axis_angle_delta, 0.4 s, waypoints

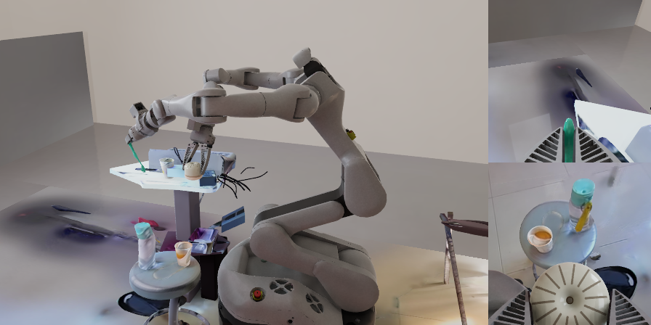R 440 0 322, 19 42 -89, 91 -41 0, 80. L 720 -43 420, 63 -56 -53, -61 -78 10, 9. Base. Camera 22 1668 975, 12 -93 -34, -99 -12 0

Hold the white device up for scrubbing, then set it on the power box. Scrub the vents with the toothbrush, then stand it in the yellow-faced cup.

right position: -1.8 -5.2 0.7; rotation: -0.81 -0.25 0.52 0.3; gripper: 4.0
left position: -1.2 -4.6 1.4; rotation: -0.35 -0.70 -0.62 10.1; gripper: 0.0
base: 0.0 0.0 0.0
